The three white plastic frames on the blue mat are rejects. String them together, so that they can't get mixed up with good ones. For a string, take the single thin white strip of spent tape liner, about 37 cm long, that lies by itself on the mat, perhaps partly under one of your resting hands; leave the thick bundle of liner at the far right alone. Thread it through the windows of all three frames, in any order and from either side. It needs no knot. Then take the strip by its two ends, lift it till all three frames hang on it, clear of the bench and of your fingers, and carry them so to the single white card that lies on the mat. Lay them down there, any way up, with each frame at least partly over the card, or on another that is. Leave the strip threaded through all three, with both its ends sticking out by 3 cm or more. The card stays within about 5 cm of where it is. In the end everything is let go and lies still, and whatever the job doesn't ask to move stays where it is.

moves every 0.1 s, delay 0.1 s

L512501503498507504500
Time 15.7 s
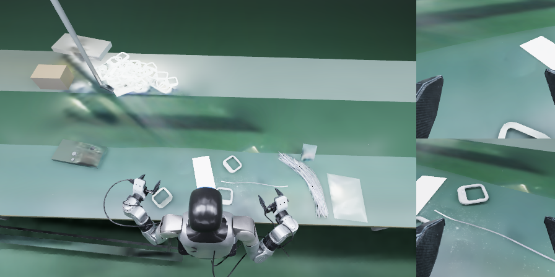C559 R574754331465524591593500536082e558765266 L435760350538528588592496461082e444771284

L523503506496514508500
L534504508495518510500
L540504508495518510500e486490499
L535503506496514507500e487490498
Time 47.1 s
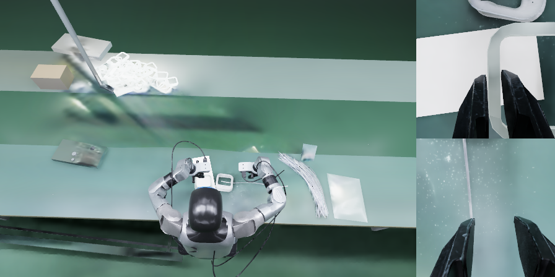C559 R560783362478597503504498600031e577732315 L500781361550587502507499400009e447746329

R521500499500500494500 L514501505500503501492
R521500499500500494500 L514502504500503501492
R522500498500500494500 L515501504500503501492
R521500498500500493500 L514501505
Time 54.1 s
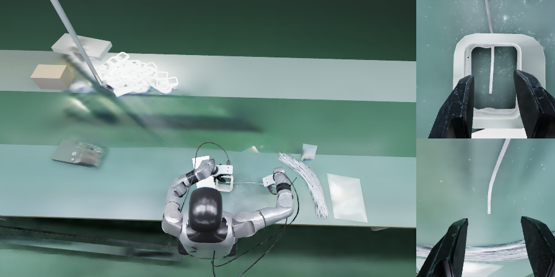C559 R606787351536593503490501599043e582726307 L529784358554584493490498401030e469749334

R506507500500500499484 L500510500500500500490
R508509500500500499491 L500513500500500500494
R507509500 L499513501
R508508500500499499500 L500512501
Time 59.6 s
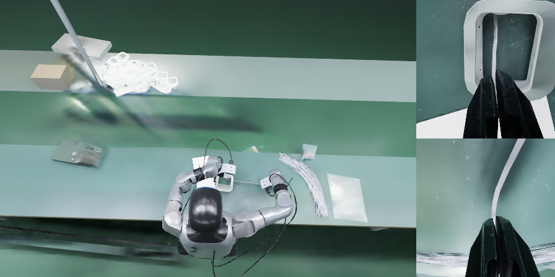C559 R604792351540592504487502599000e582728308 L524784362530595498487501401000e476740337

R492495503 L500488501498504494500
R492495504 L500489501498503495500
R493494504 L500490501499503495500
R494494504 L499491502499502496500
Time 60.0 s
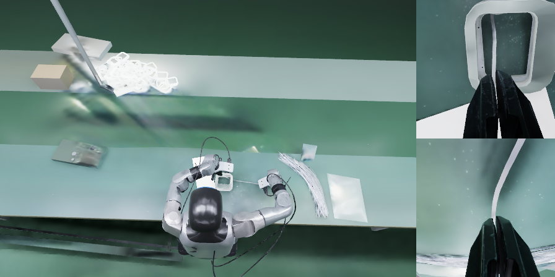C559 R601792351540592503488502599000e582728307 L523782363534594496486500401000e473740337

R494495504 L500490501499503496500
R494494505 L501490500499503496500
R494494505 L500490501500502496500
R494495505 L500490502500502496500e494491502
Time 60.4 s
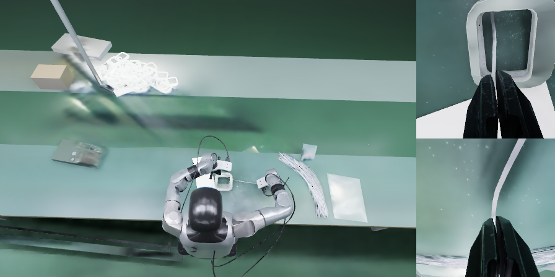C559 R599792351540592503488502599000e582728307 L521781364536593494485500401000e471740338

R494495505 L501491501499502496500e494491502
R494495505 L501492500499503496500
R493495506 L500492501499502496500
R493495506 L499491503500502496500
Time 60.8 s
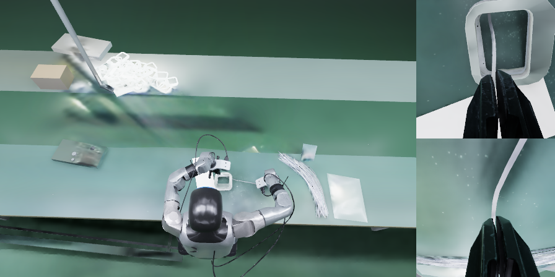C559 R598792350540592503489502599000e582728308 L520779364539592493483499401000e469738338

R493494506 L500490502500502496500
R494494506 L501490502500502496500
R496494506 L501491501499501497500
R498495506 L503493500499501497500
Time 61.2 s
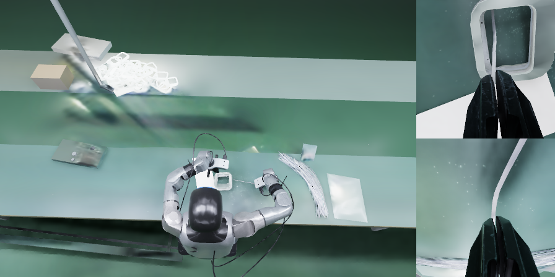C559 R596792351539592502489502599000e581728308 L519778365540591493482500402000e467738338

R498495506 L503494500
R499495505 L503493501
R499495505 L502494500
R499496504 L502495500
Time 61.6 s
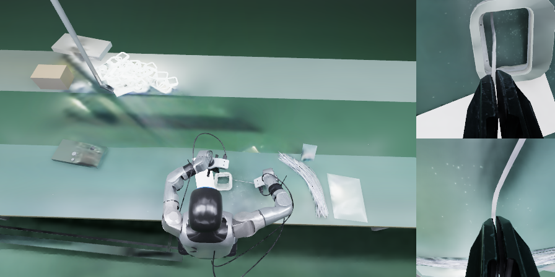C559 R595791351539592503489501599000e581728308 L519778365541591492482499402000e467738338

R500497503 L501496501
R501498501 L501497500
hold
hold
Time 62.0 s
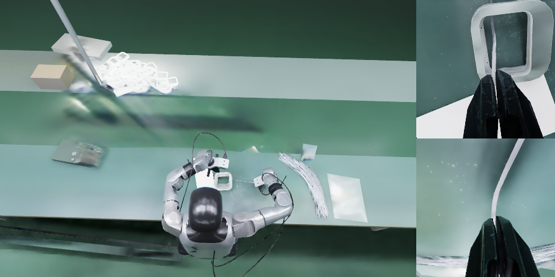C559 R595790352540592504489500599000e581728308 L520777365542590492482500402000e467737338

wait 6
R494499501 L498497499
R488497502 L496493498500499499500
R484495503501500501500 L495491497
R482496504502500502500 L496490496500499498500
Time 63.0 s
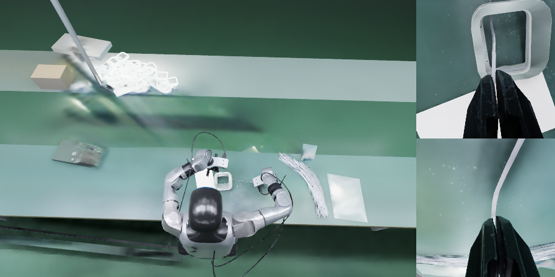C559 R594789352540592504489500599000e581728308 L519775365543590493483500401000e466737338

R482496504 L496491496500498498500
R485496504 L497492497
R485495504502500503500 L496492497499499498500
R485493504503500504500 L494492497
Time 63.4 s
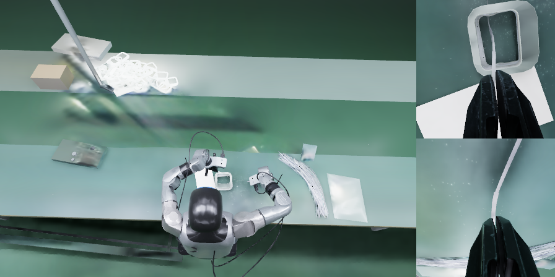C559 R588788353538592506489498599000e581728309 L517772364545589494485501401000e463736338

R484492503504500505500 L493490496499499498500
R483491503504501505500 L494490496499498498500e490491499
R483491503504501505500 L494489496e489490499
R483491503504500505500 L494490496
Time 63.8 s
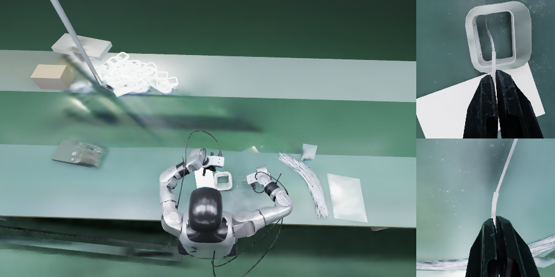C559 R584785355534593510489493599000e581727309 L514768363547588493486500401000e460734338

R485491502503500505500 L494493495499499499500
R485490502503500505500 L493493497
R485489502503501505500 L492491497500498498500
R486488502504501505500 L491491497
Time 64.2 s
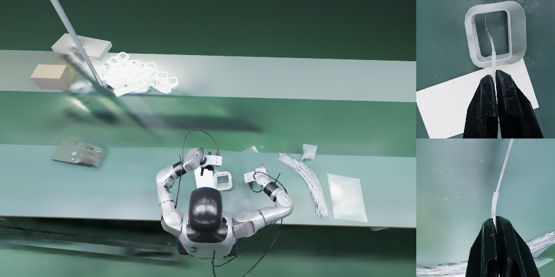C559 R579781356530594515490488599000e581725308 L511764363548588495488500401000e456731337

R486487502504501505500 L492490497499499498500
R486487502504500505500 L492490497499498498500
R485487502504500506500 L492489498
R486488501503500505500 L492490498500498498500
